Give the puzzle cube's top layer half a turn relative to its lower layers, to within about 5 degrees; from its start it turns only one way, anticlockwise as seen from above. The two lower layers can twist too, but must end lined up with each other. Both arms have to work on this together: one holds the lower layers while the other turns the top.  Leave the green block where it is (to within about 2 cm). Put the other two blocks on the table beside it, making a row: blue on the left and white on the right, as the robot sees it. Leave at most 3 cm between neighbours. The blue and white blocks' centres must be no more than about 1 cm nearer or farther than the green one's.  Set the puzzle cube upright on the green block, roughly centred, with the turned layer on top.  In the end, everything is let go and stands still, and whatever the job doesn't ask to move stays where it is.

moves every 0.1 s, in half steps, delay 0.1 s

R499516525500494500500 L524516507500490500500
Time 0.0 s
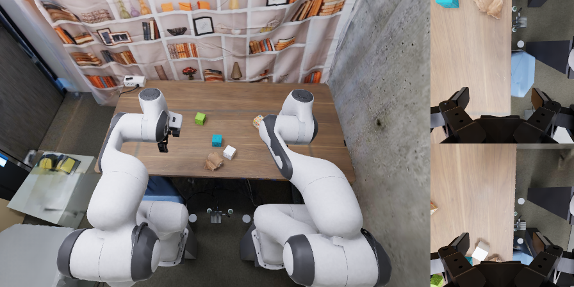C560 R567723378499600503497503400085e563642258 L442724381498600503493503400085e438642261

R500532551500488500500 L547530515500482500500
R501530549498490499500 L545530514500486500500
R502526548498490499500 L542528515498484499500
R500522548500486500500 L545528514499480497500
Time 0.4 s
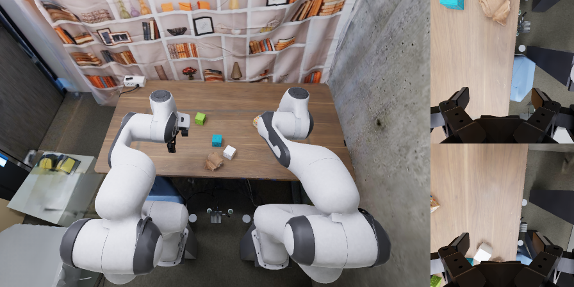C560 R567729386499600503504503400085e564638268 L449729383498600503504503400085e440640265

R500538564500486500500 L561538522498478499500
R502530545498492499500 L539526516500486500500
R501520542500492500500 L536520514500488500500
R501520547500488500500 L543526513500482500500
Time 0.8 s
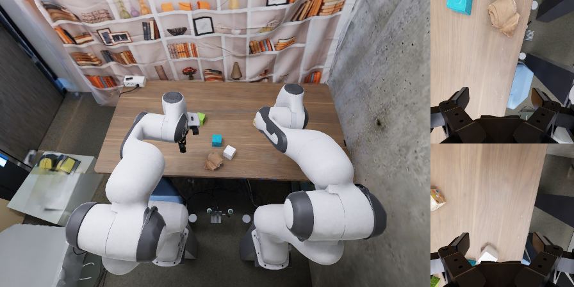C560 R566735395499600502511502401085e565635280 L458735386498600502515502401085e441638272

R501540565498486499500 L563540518498478499500
R501532547498490499500 L542528515498486499500
R501522542500490500500 L535520516501486498500
R502520545500488500500 L544526516500480500500
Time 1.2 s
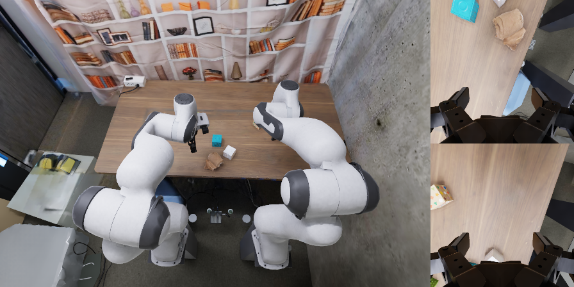C560 R566741406499600502520502402085e565633295 L467741389498600501529502404085e444635280

R501540565498486499500 L563542518500478500500
R499532546498490499500 L542528515498486499500
R499520541500490500500 L533520515501486498500
R501520547500488500500 L542524515498480499500
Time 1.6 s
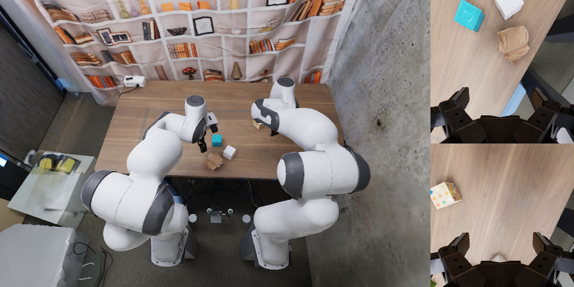C560 R566747415499600501529501404085e565635307 L477747392498600501541502409085e446634289

R501538565499486502500 L563542518498478499500
R501534547499492502500 L541528517498486499500
R501522542500492500500 L529522517502486501500
R498520547500488500500 L542524515502480501500
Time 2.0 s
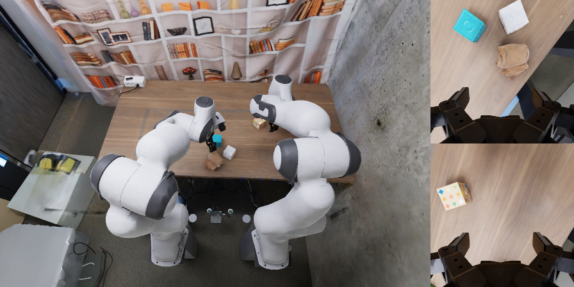C560 R567753425499600501536501407085e565638319 L486753395499600500552501415085e448634299

R499538566498486499500 L563540518500478500500
R502532545498490499500 L539528516498488499500
R502524540500490500500 L529524517500488500500
R501522547500488500500 L542528515500480500500
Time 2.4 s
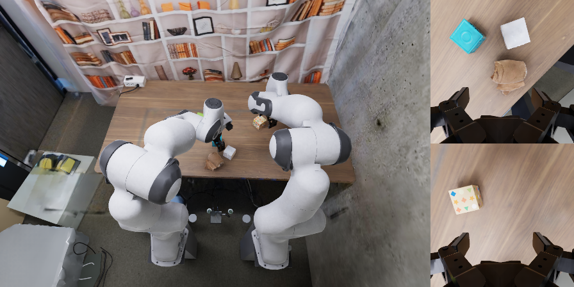C560 R566759435500600500544501410085e564642330 L495759398499600500562501422085e449635309

R501542565500486500500 L563544518500478500500
R501534547500492500500 L539530516500486500500
R500526539500492500500 L530524515500486500500
R499522541500488500500 L537526512500482500500
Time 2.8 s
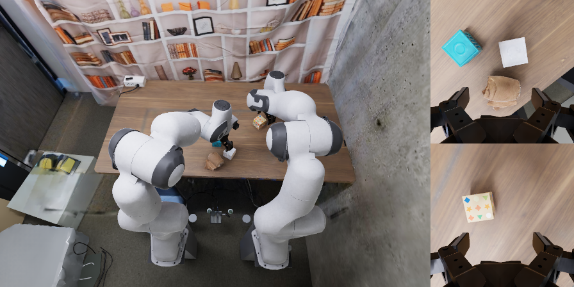C560 R566765445500600501551501414085e564648340 L504765401500600500572500431085e451637320

R499538550497488501500 L549538515500482500500
R503536543497490501500 L538534515500486500500
R502520529500492500500 L522522513500490500500
R501512522 L518518508500490500500
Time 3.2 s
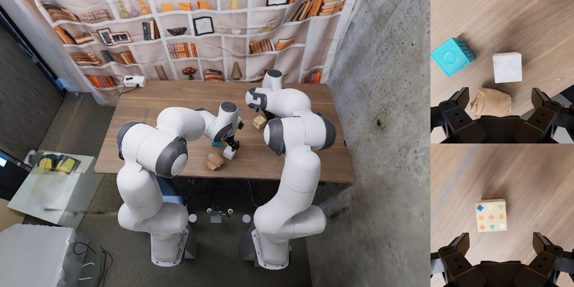C560 R566772453500600500558500418085e564654348 L512772403500600500579500439085e452641328

R500518516498496499500 L518520506500492500500
R502518517 L513516505500494500500
R501512514500496500500 L510510506
R502508513 L510510506500496500500
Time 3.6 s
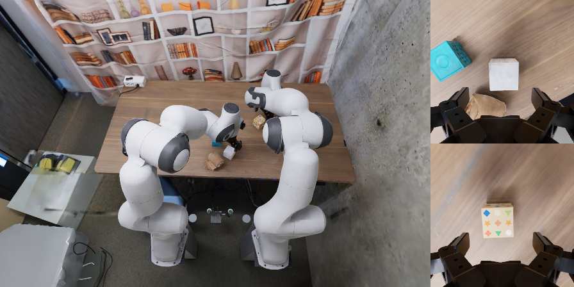C560 R566775457500600500560500420085e564657351 L515775404500600500582500443085e453643332

R502510513500496500500 L511512504500494500500
R502514513 L511514504502494501500
R501510510 L509510505
R501504505 L503504502
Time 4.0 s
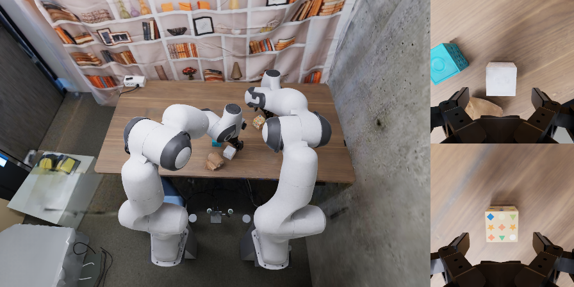C560 R566777459500600500562500421085e565659353 L517777405500600500584500446085e454644334

hold
hold
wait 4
L500528500497500501493
L498556499497502501493
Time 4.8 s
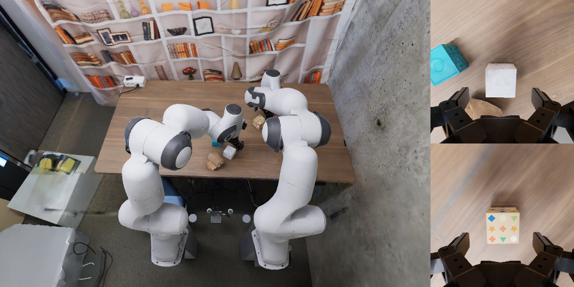C560 R566777459500600500562500421085e565659353 L517778405500600500584500446084e455645336

L502572501500502500495
L502564504
L502540504
L502530504
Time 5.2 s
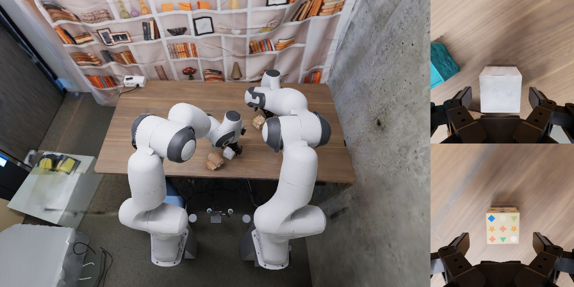C560 R566777459500600500562500421085e565659353 L517790404499600500584500446078e457649343

L501518505500500500460
L501510503500500500460
L502502501500500500460
L502500501501500498460
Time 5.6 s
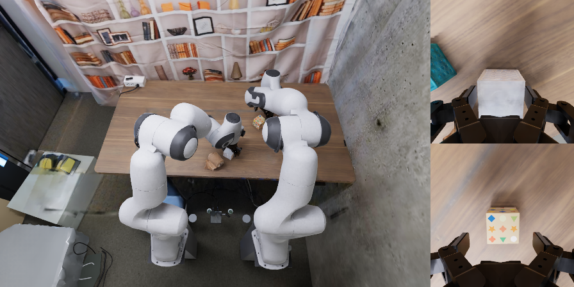C560 R566777459500600500562500421085e565659353 L517793405499600499584500446060e458651345

L502500501501500498460
L502502501500500500460
L500504500500500500460
L500502500500500500460
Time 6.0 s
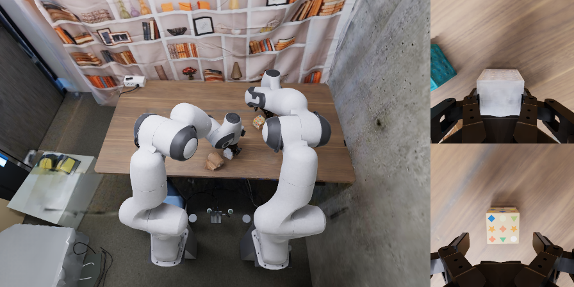C560 R566777459500600500562500421085e565659353 L517793405500600500584500446044e457651344

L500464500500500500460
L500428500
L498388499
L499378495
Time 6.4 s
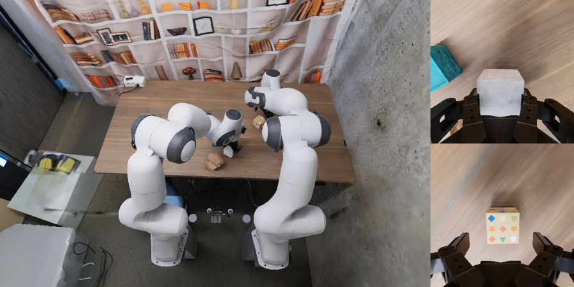C560 R566777459500600500562500421085e565659353 L517784406500600500584501446046e456648340

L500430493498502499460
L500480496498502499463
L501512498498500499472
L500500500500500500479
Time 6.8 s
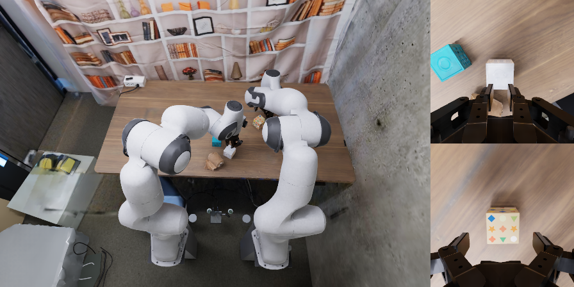C560 R566777459500600500562500421085e565659353 L517772405500600500584500445017e454642331

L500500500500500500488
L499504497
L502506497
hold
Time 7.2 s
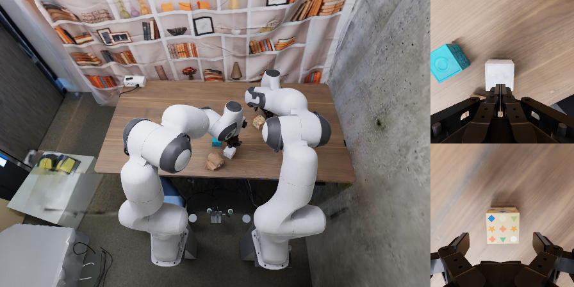C560 R566777459500600500562500421085e565659353 L517774405500600499584500445001e454643332

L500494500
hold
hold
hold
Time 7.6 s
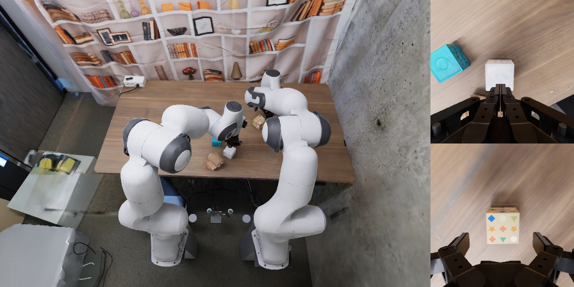C560 R566777459500600500562500421085e565659353 L517773405500600500584500445001e454643332

L502506501500500500540
L502510504500500500540
L503516506500500500540
L503514511502498501540
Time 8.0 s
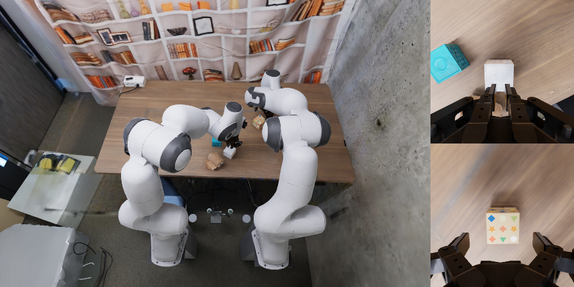C560 R566777459500600500562500421085e565659353 L517774405500600499584500445018e454643333

L503514511502498501540
L503508506503500499540
L501504503501500498540
L499500502500500500536
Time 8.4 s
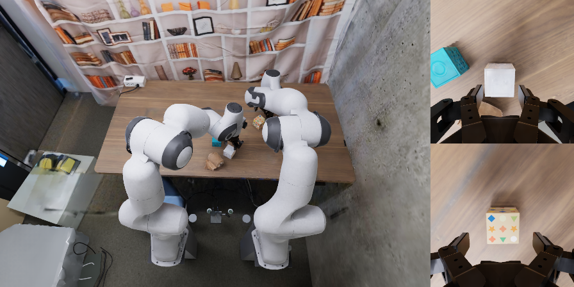C560 R566777459500600500562500421085e565659353 L518777406500600500584500446054e455644335

L499500502500500500526
L499500502500502500517
L499500502500502500508
hold
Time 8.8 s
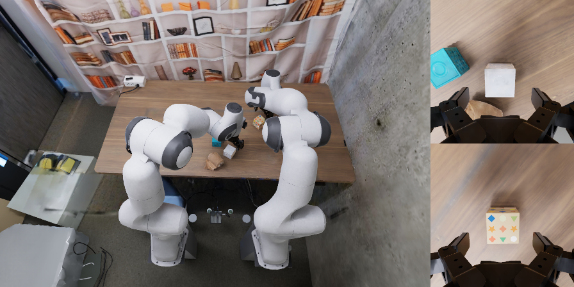C560 R566777459500600500562500421085e565659353 L518777406500600500584500446085e455644335

hold
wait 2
L500528500500500500486
L499556497500500500486
L501574498500500500490
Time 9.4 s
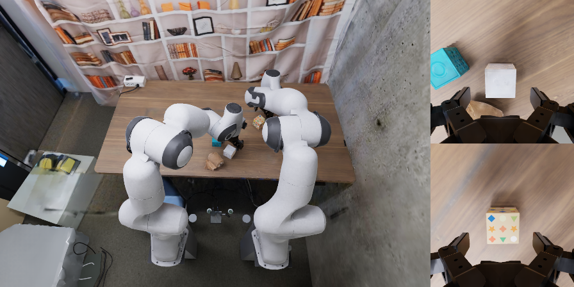C560 R566777459500600500562500421085e565659353 L517779406500600500584500446077e455645337

L500564500
L500540504
L501530503
L502518501502500501460
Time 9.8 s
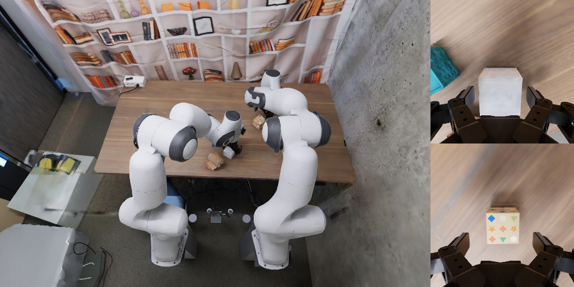C560 R566777459500600500562500421085e565659353 L517791406500600499584500446071e457650344

L502508501502500501460
L501500503500500500460
L499500502500500500460
L500500500500500500460
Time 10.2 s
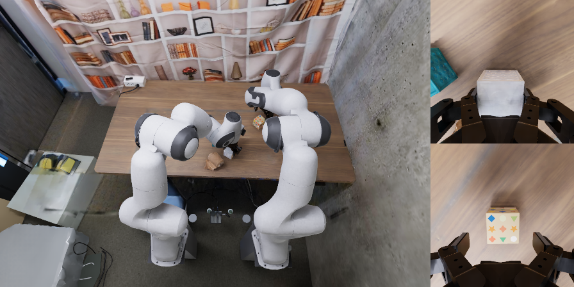C560 R566777459500600500562500421085e565659353 L517793406500600500584500446047e458651345

L500502500500500500460
L500502500500500500460
L500502500500500500460
hold
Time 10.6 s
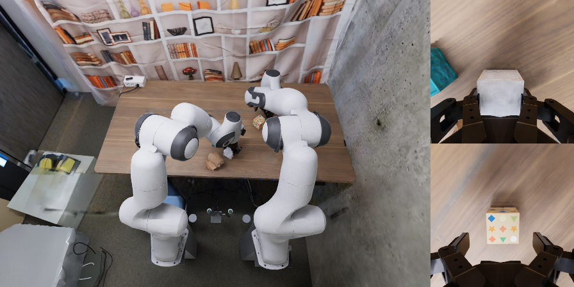C560 R566777459500600500562500421085e565659353 L517793406500600500584500446044e458651345

hold
L500464500
L500428500
L498386499
L497376494
L500428493
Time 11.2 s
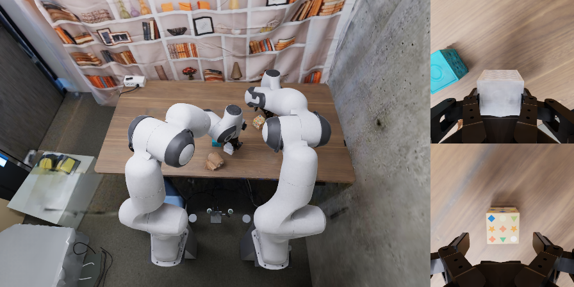C560 R566777459500600500562500421085e565659353 L517778407500600501584501446044e456646337

L499480495
L502510497
hold
L500490500
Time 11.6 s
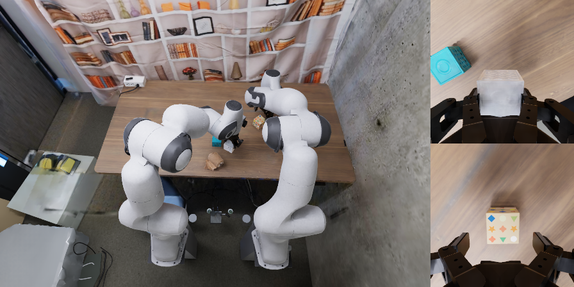C560 R566777459500600500562500421085e565659353 L517773406500600500584500446044e455643332

L499492497
hold
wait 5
L488500528500514500490
L475500555500526500490
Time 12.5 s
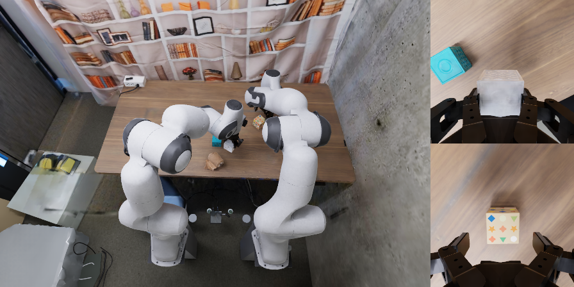C560 R566777459500600500562500421085e565659353 L517772407500600500583500444044e454643332

L479502548500516500490
L483504546500516500490
L485500547502528501490
L479498557500522500490
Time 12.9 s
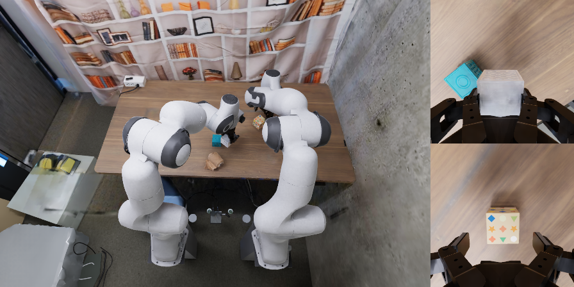C560 R566777459500600500562500421085e565659353 L513771416500600500573500431044e453645336

L473502558499522502490
L479502557500528500490
L482498552500522500490
L472502556500522500490
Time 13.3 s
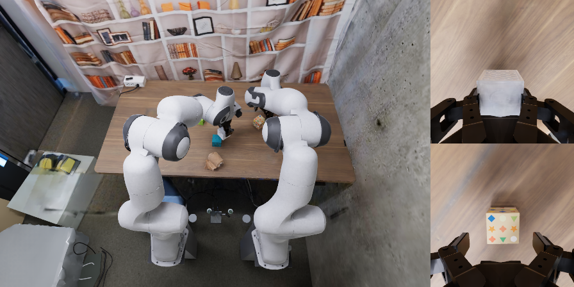C560 R566777459500600500562500421085e565659353 L508771428500600500559500419044e451648342

L478502559499528502490
L481500553499522502490
L477502556499522502490
L476502558502528501490
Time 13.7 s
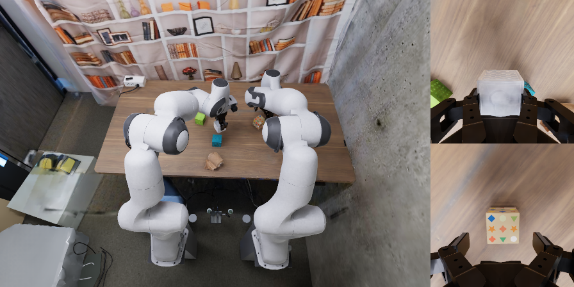C560 R566777459500600500562500421085e565659353 L503771437500600499546499411044e449652348

L479500552500522500490
L475502555500520500490
L478502559500526500490
L479500552500522500490
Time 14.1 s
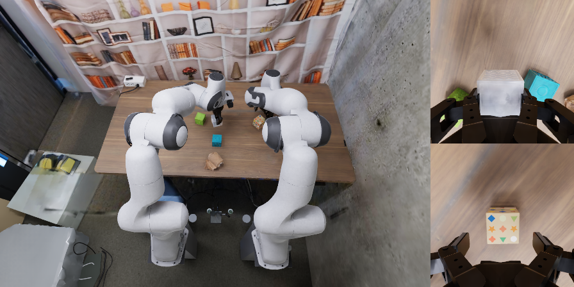C560 R566777459500600500562500421085e565659353 L498771449500600500527500404044e448657354

L475506555499522502490
L476510558501528503490
L481510553500522500490
L482534538500518500490
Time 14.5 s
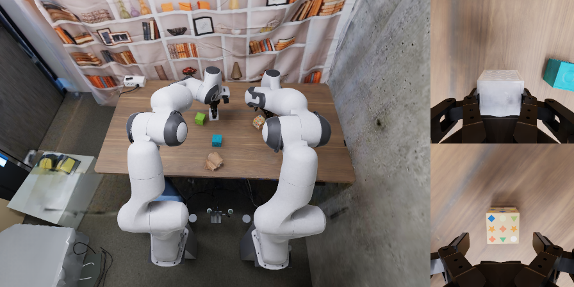C560 R566777459500600500562500421085e565659353 L493772460500600500509500400044e446663360

L489554526500520500490
L496554523500516500490
L494548518502506501490
L496536507
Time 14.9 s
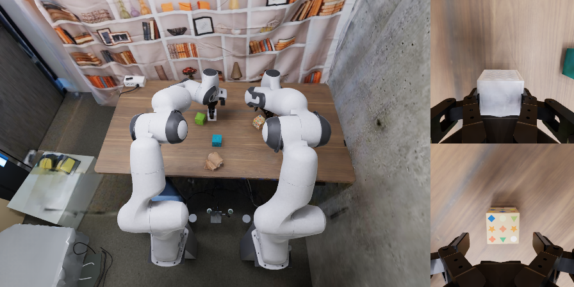C560 R566777459500600500562500421085e565659353 L491781465501600499498499400044e445671365

L502536501
L501536503
L497522505
L498516503
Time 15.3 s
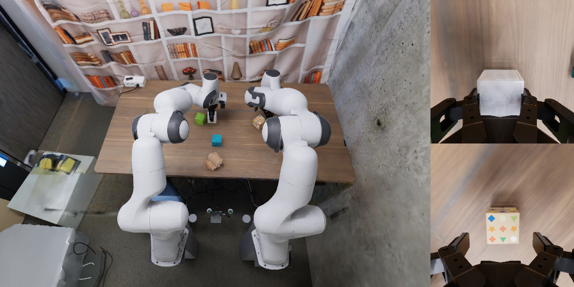C560 R566777459500600500562500421085e565659353 L491787465500600500497500400044e446673367

L501516503
L500520504
L498520503
L498516503
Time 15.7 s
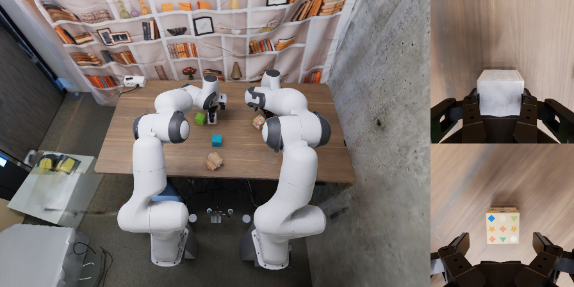C560 R566777459500600500562500421085e565659353 L491790465500600500497500400044e446675368

L498512503
L500510504500500500531
L498508503500500500531
L499506502500500500531
